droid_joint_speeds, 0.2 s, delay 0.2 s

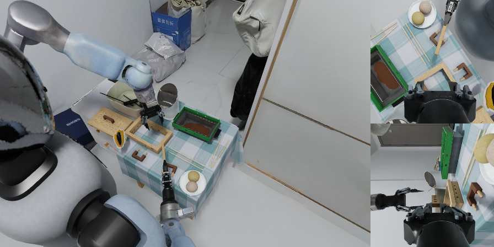R joints -66 35 -31 107 123 17 -37, 341 -57 117, 77 64 0, 0 0 -100, 20. L joints -57 -65 104 -98 -39 18 49, 455 70 167, 2 -10 -99, -83 55 -7, 62. Camera -26 -387 1001, 53 33 -78, 52 -86 0

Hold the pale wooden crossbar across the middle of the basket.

[0.00, 0.00, 0.00, 0.00, 0.00, 0.00, 0.00, 1.00, 0.01, -0.34, -0.10, -0.07, 0.02, 0.10, 0.03, 0.40]
